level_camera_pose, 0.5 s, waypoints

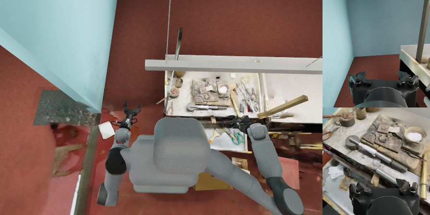R 473 1183 312, -24 85 46, 86 -3 51, 83. L -194 1165 440, 15 27 95, 99 2 -16, 89. Camera 1312, 1 95 32, 100 -1 0
R618796328476585546586497551083 L452791360515527595599502484089

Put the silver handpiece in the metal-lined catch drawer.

R622808338475596513533496594044
